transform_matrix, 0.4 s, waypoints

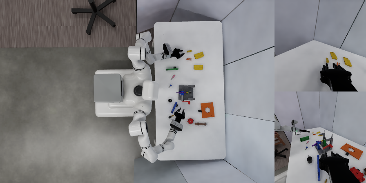R 343 -149 102, 43 77 -47, 88 -48 1, 22. L 369 329 43, 88 21 -42, 33 -91 24, 21. Camera -17 -50 2007, 0 3 -100, 100 -2 0
right matrix: 0.222 0.876 0.429 0.343 0.412 -0.483 0.773 -0.149 0.884 0.005 -0.468 0.102; gripper: 0.022
left matrix: 0.330 0.329 0.885 0.369 0.346 -0.914 0.211 0.329 0.878 0.236 -0.415 0.043; gripper: 0.021

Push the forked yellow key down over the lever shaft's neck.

right matrix: 0.222 0.876 0.429 0.343 0.412 -0.483 0.772 -0.149 0.883 0.005 -0.468 0.102; gripper: 0.021
left matrix: 0.401 0.242 0.884 0.368 0.100 -0.970 0.220 0.329 0.911 0.001 -0.413 0.025; gripper: 0.022
